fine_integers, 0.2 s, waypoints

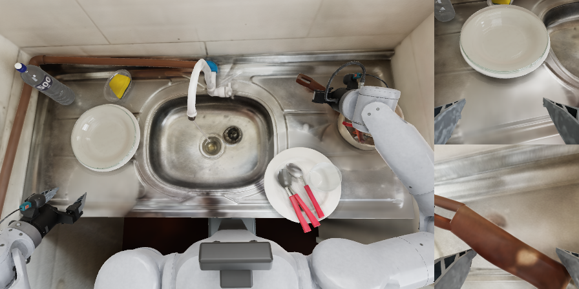R 463 -309 82, 48 4 -88, -11 -99 -10, 80. L 172 456 137, 61 -11 -79, -19 -98 0, 83. Camera 150 7 880, 21 4 -98, -1 -100 -5
46295,-30854,8225,-29702,2074,-7503,8009,17245,45572,13696,29027,-2726,10029,8260

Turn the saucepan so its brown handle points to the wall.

48800,-33807,8610,-29147,5546,-7147,7932,17268,45556,13707,29027,-2727,10031,8260
